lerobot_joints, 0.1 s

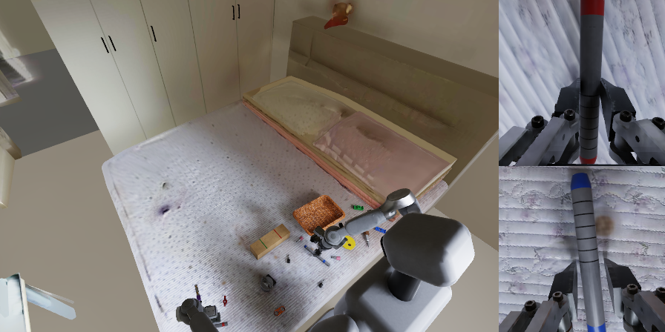R joints -4 38 -73 102 117 -24 49, 368 -199 14, 16 2 -99, 17 -98 1, 27. L joints 23 -33 28 -58 19 -34 66, 403 492 12, -8 -16 -98, -90 43 1, 17. Camera 41 520 1495, 56 -40 -73, -58 -81 0
{"right_j1.pos": -4.0, "right_j2.pos": 38.1, "right_j3.pos": -73.0, "right_j4.pos": 102.3, "right_j5.pos": 117.3, "right_j6.pos": -23.5, "right_j7.pos": 49.3, "right_grip.pos": 31, "left_j1.pos": 22.9, "left_j2.pos": -33.4, "left_j3.pos": 27.7, "left_j4.pos": -57.6, "left_j5.pos": 18.9, "left_j6.pos": -33.9, "left_j7.pos": 65.5, "left_grip.pos": 20}

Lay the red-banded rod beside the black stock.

{"right_j1.pos": -4.0, "right_j2.pos": 38.1, "right_j3.pos": -73.0, "right_j4.pos": 102.3, "right_j5.pos": 117.3, "right_j6.pos": -23.5, "right_j7.pos": 49.3, "right_grip.pos": 32, "left_j1.pos": 22.9, "left_j2.pos": -33.5, "left_j3.pos": 27.8, "left_j4.pos": -57.8, "left_j5.pos": 19.1, "left_j6.pos": -33.9, "left_j7.pos": 65.4, "left_grip.pos": 0}
